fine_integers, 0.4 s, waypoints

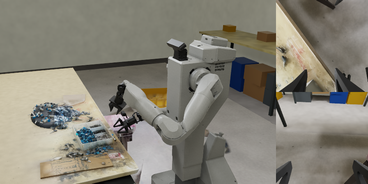R 453 -252 -144, 94 -1 -35, 0 -100 2, 89. L 523 -75 77, 20 -39 -90, -66 62 -41, 41. Base. Camera 1069 1667 877, -36 -87 -34, -93 38 0
45255,-25150,-14437,25708,147,17769,8918,52310,-7453,7683,-11565,28015,-6912,4147,0,0,0

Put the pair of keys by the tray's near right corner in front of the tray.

45255,-25150,-14440,25726,144,17746,8918,61402,-12995,6191,-8081,29061,-817,4124,-5,0,-1
